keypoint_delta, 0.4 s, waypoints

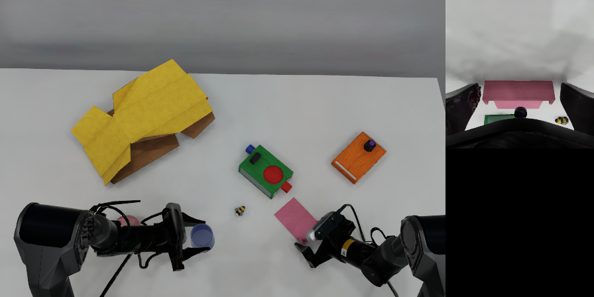R 239 1047 235, -42 78 47, -75 -1 -66, 91. L -40 975 213, 85 51 15, -18 0 98, 55. Camera 1065, 1 91 41, 100 -1 0

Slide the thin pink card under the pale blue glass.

R499500502507497506498500502 L554490560506498466493499548
